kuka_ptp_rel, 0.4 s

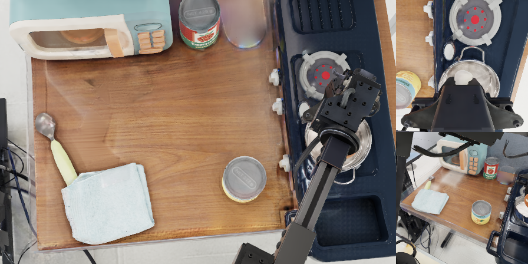R joints -30 27 -11 0 72 -37, 343 -201 111, 2 1 -100, 10 -100 0, 18. Camera 151 2 992, 20 -1 -98, -6 -100 0

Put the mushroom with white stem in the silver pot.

PTP_REL {A1 -1.23, A2 1.96, A3 1.11, A4 -0.10, A5 -2.68, A6 -1.83}
GRIP(11.2)
